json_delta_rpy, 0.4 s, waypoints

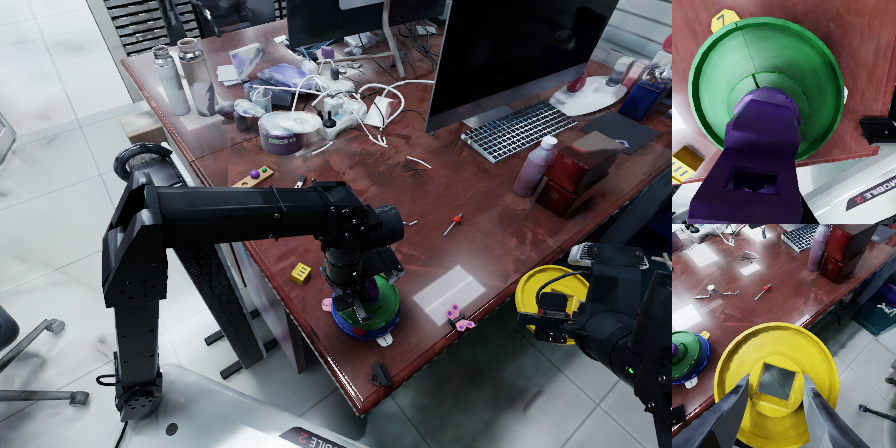R 294 -267 210, 74 19 -64, 24 -97 0, 48. L 270 43 61, 2 -3 -100, -74 -67 1, 25. Camera -43 -61 654, 61 24 -75, 36 -93 0

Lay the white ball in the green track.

{"right": {"position": {"x": -0.2, "y": 0.1, "z": -0.3}, "rotation": {"roll": 0.0, "pitch": 0.1, "yaw": 0.0}, "grip": 0.04}, "left": {"position": {"x": -0.5, "y": 0.1, "z": -1.1}, "rotation": {"roll": 0.1, "pitch": -0.1, "yaw": 0.0}, "grip": 0.45}}
